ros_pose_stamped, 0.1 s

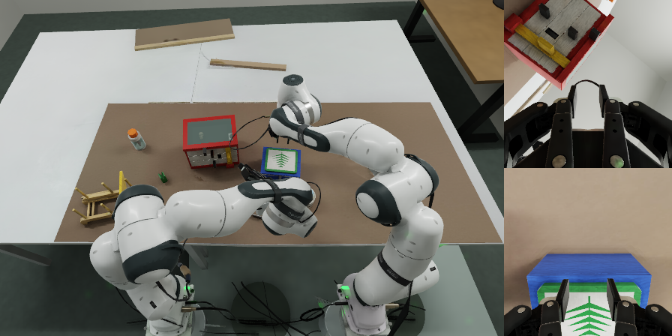R 583 -82 144, 0 0 -100, -12 -99 0, 43. L 398 83 230, 76 63 -17, -27 54 80, 30. Camera -143 49 1130, 51 0 -86, 0 -100 -1
right_pose: {position: {x: 0.5833, y: -0.0824, z: 0.1441}, orientation: {x: -0.998, y: 0.060, z: -0.001, w: 0.001}}
right_gripper: {position: 0.0433}
left_pose: {position: {x: 0.3984, y: 0.0827, z: 0.2298}, orientation: {x: 0.096, y: 0.757, z: 0.469, w: 0.444}}
left_gripper: {position: 0.0300}

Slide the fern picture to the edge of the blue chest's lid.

right_pose: {position: {x: 0.5834, y: -0.0826, z: 0.1441}, orientation: {x: -0.998, y: 0.060, z: -0.001, w: 0.001}}
right_gripper: {position: 0.0437}
left_pose: {position: {x: 0.3916, y: 0.0313, z: 0.1889}, orientation: {x: 0.229, y: 0.698, z: 0.525, w: 0.429}}
left_gripper: {position: 0.0303}
